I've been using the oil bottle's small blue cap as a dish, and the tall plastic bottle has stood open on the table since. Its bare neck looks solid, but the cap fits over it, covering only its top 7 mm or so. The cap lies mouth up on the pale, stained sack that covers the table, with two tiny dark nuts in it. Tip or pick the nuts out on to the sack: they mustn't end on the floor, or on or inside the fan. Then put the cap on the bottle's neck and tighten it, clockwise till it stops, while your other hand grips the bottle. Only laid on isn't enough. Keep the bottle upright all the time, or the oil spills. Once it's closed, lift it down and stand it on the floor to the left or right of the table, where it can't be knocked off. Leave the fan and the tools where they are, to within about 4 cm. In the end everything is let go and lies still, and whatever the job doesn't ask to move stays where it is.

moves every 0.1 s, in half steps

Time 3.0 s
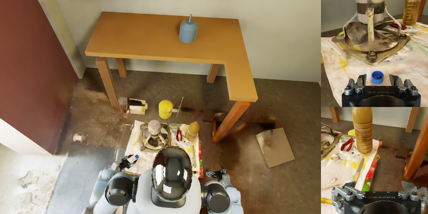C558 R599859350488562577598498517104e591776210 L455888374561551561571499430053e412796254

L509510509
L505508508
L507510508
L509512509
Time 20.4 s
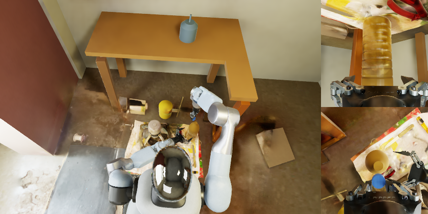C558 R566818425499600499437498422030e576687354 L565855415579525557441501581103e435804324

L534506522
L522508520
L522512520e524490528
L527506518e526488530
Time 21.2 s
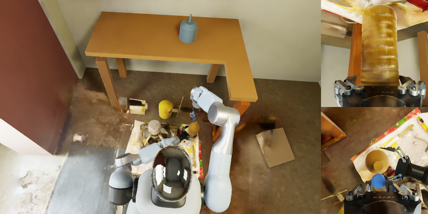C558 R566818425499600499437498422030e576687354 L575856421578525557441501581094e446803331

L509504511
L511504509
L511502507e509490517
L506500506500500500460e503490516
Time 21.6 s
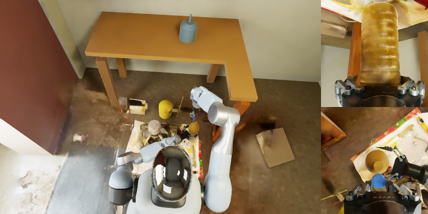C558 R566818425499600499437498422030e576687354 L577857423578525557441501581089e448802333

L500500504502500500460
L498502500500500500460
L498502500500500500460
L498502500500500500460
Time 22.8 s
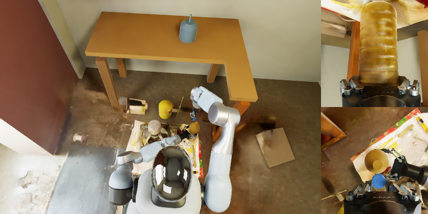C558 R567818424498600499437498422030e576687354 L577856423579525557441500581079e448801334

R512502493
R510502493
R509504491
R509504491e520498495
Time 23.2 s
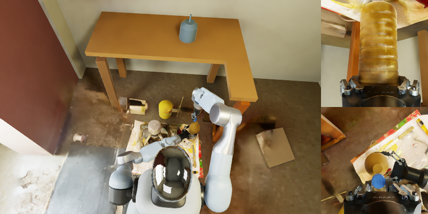C558 R568819423498600499437498422030e577686353 L577856423579525557441501581079e448801334

R512502493e522500494
R507502491
R505502492
R506502494
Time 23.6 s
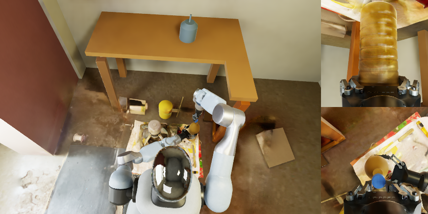C558 R571819421499600499437498422030e581686352 L577856423579525557441501581079e448801334

R510504493
R510504493
R508508493
R506510496
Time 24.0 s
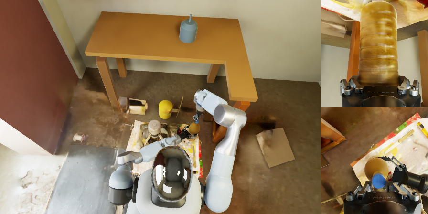C558 R572820420499600499437498422030e582686352 L577856423579525557441501581079e448801334

R506510496
R504514496
R500518498
R500518496
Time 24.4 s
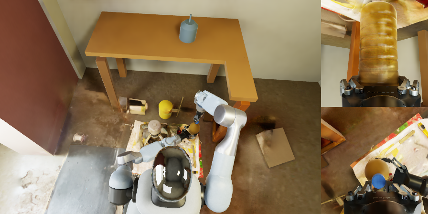C558 R573822419499600499437499422030e582687352 L577856423579525557441500581079e448801334

R498516498
R498514500
R498516500
R500516500
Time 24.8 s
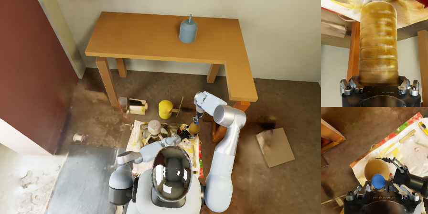C558 R573824419498600499437498422030e582688353 L577856423579525557441500581079e448801334

R500518498
R500516498
R500516498
R500516498
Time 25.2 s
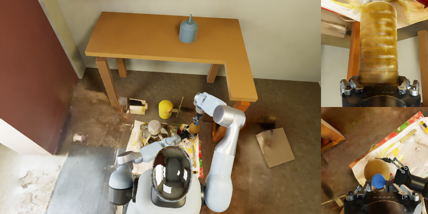C558 R573826419498600499437499422030e583690354 L577856423579525557441500581079e448801334

R500512498
R500500500
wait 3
R500502500500528500490
R500504500500554500490
R500508498500564500490
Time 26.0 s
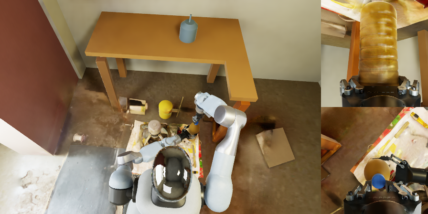C558 R573827419498600500419499442030e583690354 L577856423579524557441500581080e448801334

R500510498500564500490
R498510498498562500490
R500510498498562500490e451494510
R500508498500562498490
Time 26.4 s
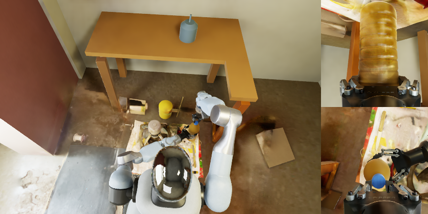C558 R573827419498600500401498486030e579690354 L577857423578525557441501581080e448801334

R500506498500564500490
R500508496498562500490e510506501
R500508496498562500490e528510500
R498510496500564500490
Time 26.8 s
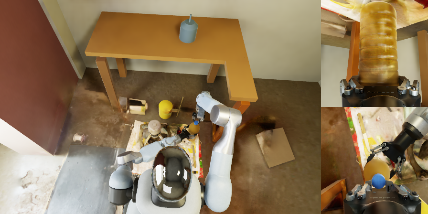C558 R573827419499600501405498533030e579690354 L577857423578525557441501581079e448801334

R498510496500564500490
R498506496498564500490e542514497
R498504496498564500490e562520493
R494506496500566502490
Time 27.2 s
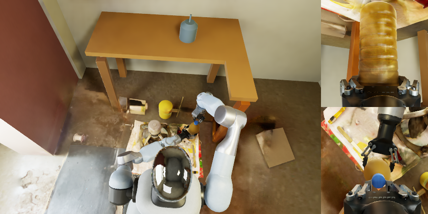C558 R573827419500600501431499572031e585691354 L577856423578525557441500581079e448801334

R500500500500500500490
R500500500500500500490
R500500500500518500490
R500500500500510500490
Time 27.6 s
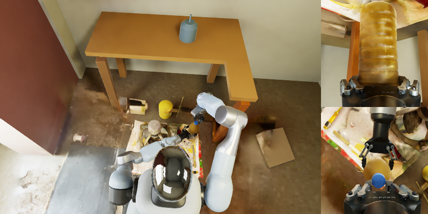C558 R573827419500600501435499576030e585691354 L577856423578525557441500581079e448801334

hold
hold
R498502500500512500490
R498504500500522500490
R498506500500526500490e528514498
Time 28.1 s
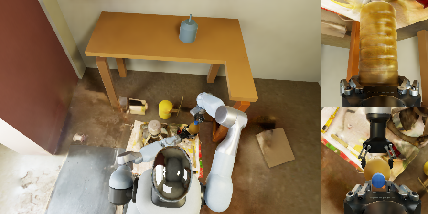C558 R573827419501600501444500583030e586691354 L577856423578525557441500581079e448801334

R500500500500500500490
R500500500500500500490
hold
hold
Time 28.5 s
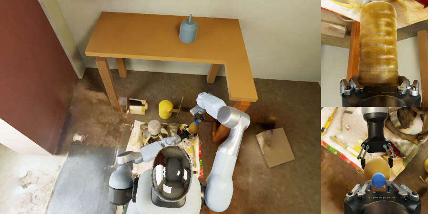C558 R573827419501600501446500584030e588693353 L577856423578525557441500581079e448801334

hold
Re490496503
L500500500500500500525
Re504502500 L500500500500500500525
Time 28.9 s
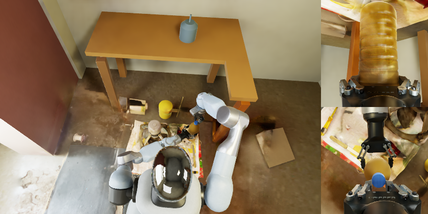C558 R573827419502600501446500584030e588692353 L577857423578525557441500581089e448801334

Re508504499 L500500500500500500522
L500496504500498500507
L500496504
L500494504
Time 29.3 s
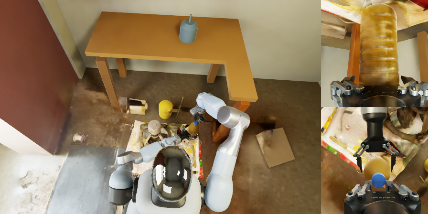C558 R573827419501600501446500584030e588693353 L577857423578526557441500581103e448801334

L502494502
L502496502
hold
R506482504 L477496484
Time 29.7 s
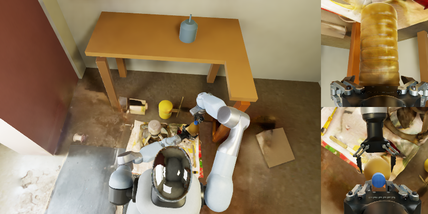C558 R573827419501600501446500584030e589692353 L577856423578525557441501581103e447801333

R513466509 L451494466
R513460513 L449500466
R523452518504502504490e539490479 L455494459
R535446509e550488472 L452486453
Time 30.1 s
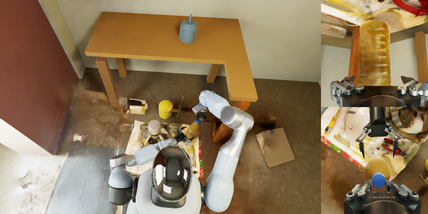C558 R576823419501600500446501584030e592691351 L568855417578525558440501580103e437802329

R531456506 L459494461
R532470496 L469492462
R545480481 L469486458
R564484471 L461488457
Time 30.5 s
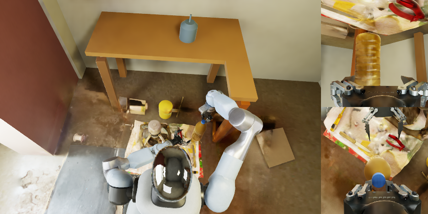C558 R587818415500600500446500584030e600688345 L559852409578525558440501580103e426800324

R564486469e553490462 L465488457
R558488470e555494460 L469484458
R554488470 L469486458
R533488483 L480492471
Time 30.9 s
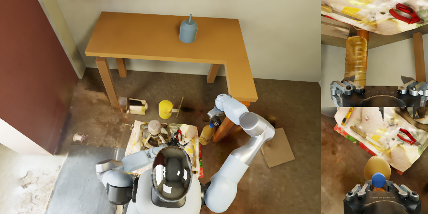C558 R599818408501600500446500584030e610687338 L553849402578525558440501580103e418799320

R535490485 L491500485
R547490478 L498502494
R562490469 L498504498
R541492481e534502469 L498504498
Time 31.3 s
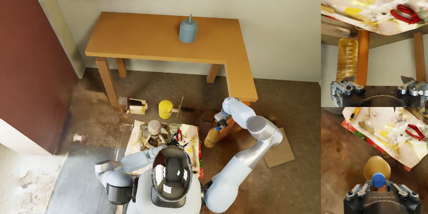C558 R610818401501600500446501584030e616687333 L552849401578525557441501580103e417798319

R531502486e534512473 L498504498
R537512483 L498504498
R554522472
R537510483
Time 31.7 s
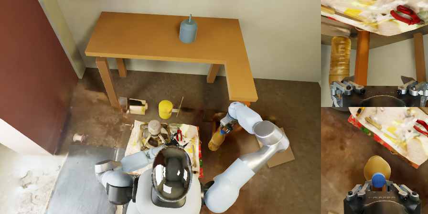C558 R618821397500600500446500584030e622689328 L552849401578525557441501581103e416798319

R520524495
R514542501
R525562490
R519538491e516530501
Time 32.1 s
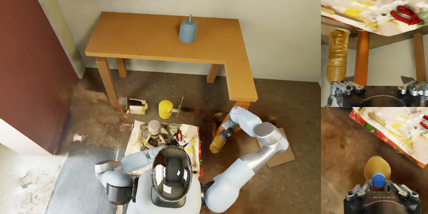C558 R623831393500600500446500584030e624694329 L552849401578525557441501581103e416798319

R506538502e512532505
R497550514
R497568510
R500542506
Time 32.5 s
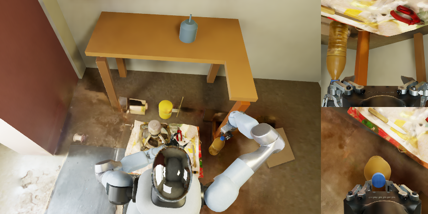C558 R623842393500600501446499584030e625701332 L552849401578525557441501581103e416798319

R501542508
R497552516
R499568510
R500542506e505538510
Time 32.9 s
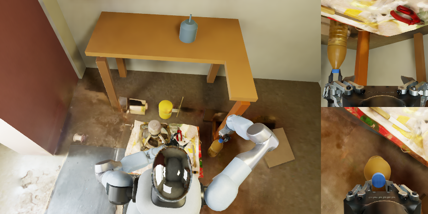C558 R623854393500600500446500584030e624709337 L552849401578525557441501581103e416798319

R501542508e505540508
R499552514
R497568510
R499544508
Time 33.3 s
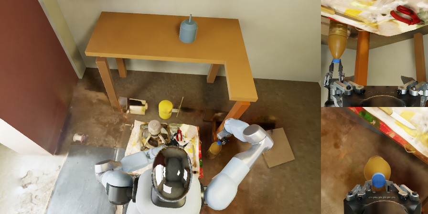C558 R623866393500600500446500584030e623718340 L552849401578525557441501581103e416798319

R501542510
R501554516
R499568510
R498544506e496544504
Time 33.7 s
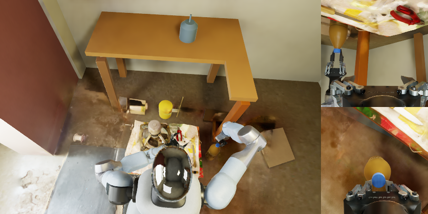C558 R623878393500600500446500584030e620728343 L552849401578525557441501581103e416798319

R501542508e498546502
R499554516
R501564512
R501544508
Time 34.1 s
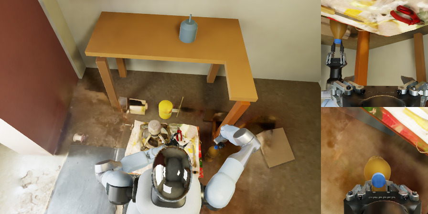C558 R623889393500600500446500584030e618738344 L552849401578525557441501581103e416798319

R501532510
R501530514
R497530512
R499524510
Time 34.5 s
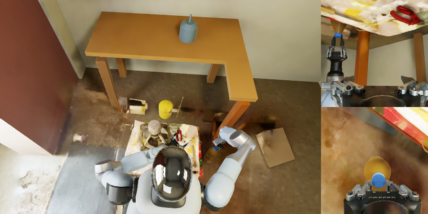C558 R623896393500600500446500584030e616744345 L552849401578525557441501581103e416798319

R499518512
R499512514
R499510512e500518494
R499510510e502518494
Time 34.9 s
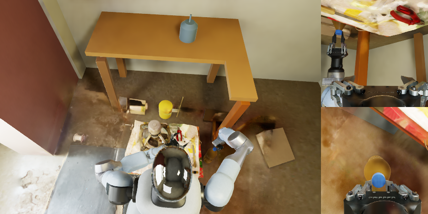C558 R623900393500600501446500584030e614749345 L552849401578525557441501581103e416798319

R501510508
R503508508
R501504510
R497498512
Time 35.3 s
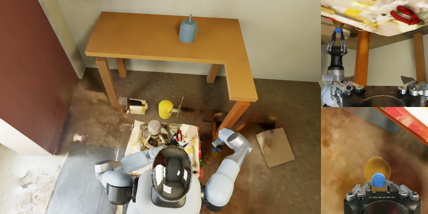C558 R624902393501600500446500584030e614751345 L552849401578525557441501581103e416798319

R497496512
R499494512
R499494510
R499494510
R499496510
R499496508
R500496506
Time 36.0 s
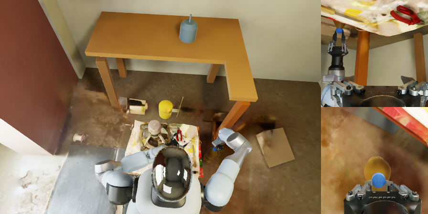C558 R623902394500600501446499584030e614751345 L552849401578525557441501581103e416798319

R500498504
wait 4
R498504498
R498506498
R500508498
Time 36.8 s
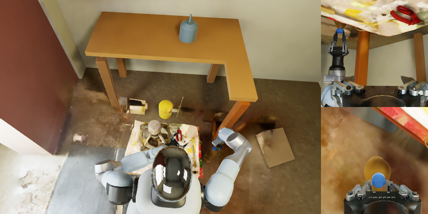C558 R623902395500600501446499584030e614751345 L552849401578525557441501581103e416798319

R502510496
R502510496
R500510496
R500510498
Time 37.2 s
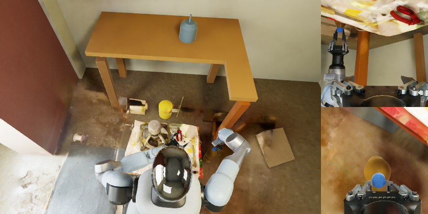C558 R623903395500600501446499584030e613753345 L552849401578525557441501581103e416798319

R500510498
R502510498
R502512496
R501514492
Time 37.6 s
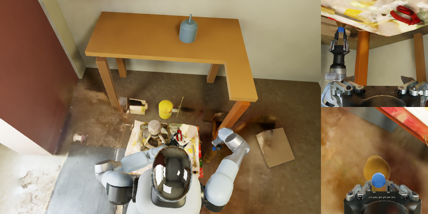C558 R624904396500600502446498584030e612754345 L552849401578525557441501581103e416798319

R500500500
R500500500500500500490
hold
hold
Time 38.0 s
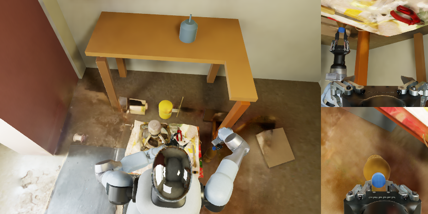C558 R623903396500600502446498584030e612754345 L552849401578525557441501581103e416798319

R502502496
R502502496
R502502496500500500533
R502502498500500500533
R502502496500500500529
R500502496498500500511
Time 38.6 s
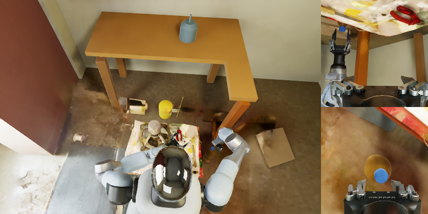C558 R624903397500600503446498584060e612754345 L552849401578525557441501581103e416798319

R500502496
hold
R498504496
R498502496
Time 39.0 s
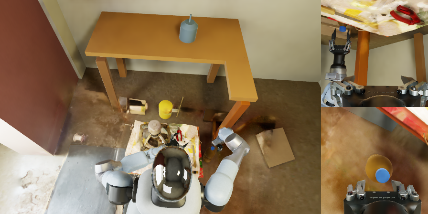C558 R624904396500600502446498584061e612754345 L552849401578525557441501581103e416798319

R498498498
R498494500
R502474502
R504454504
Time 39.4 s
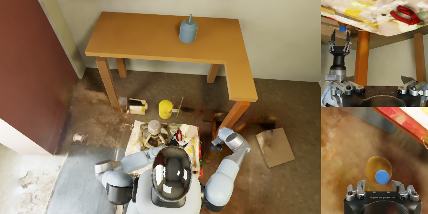C558 R623901396499600502447498585061e614751345 L552849401578525557441501581103e416798319

R504426504
R500408500
R500408500
R496418498e540436473
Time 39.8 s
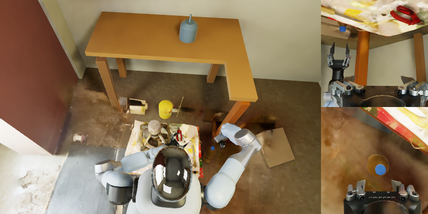C558 R624884396500600502447499584061e620737343 L552849401578525557441501581103e416798319

R496456498e526468478
R494484504
hold
hold
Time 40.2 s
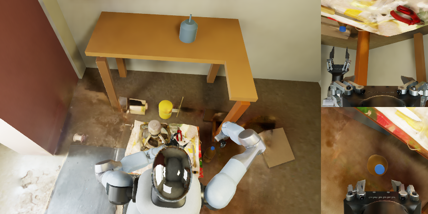C558 R623880396499600502447498585061e623733341 L552849401578525557441501581103e416798319

hold
hold
hold
hold
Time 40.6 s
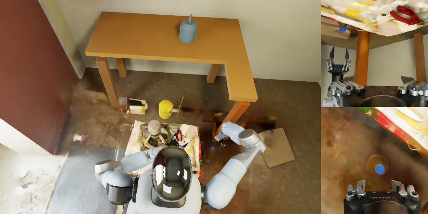C558 R623880396500600502446498584061e623733341 L552849401578525557441501581103e416798319

hold
hold
hold
hold
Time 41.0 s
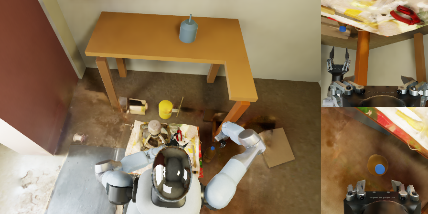C558 R623880396500600502446498584061e623733341 L552849401578525557441501581103e416798319

hold
hold
hold
hold
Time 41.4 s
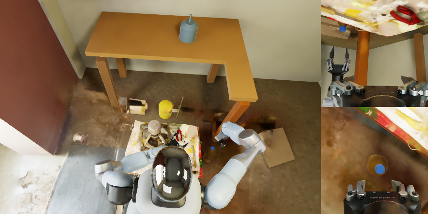C558 R623880396500600502446498584061e623733341 L552849401578525557441501581103e416798319

done
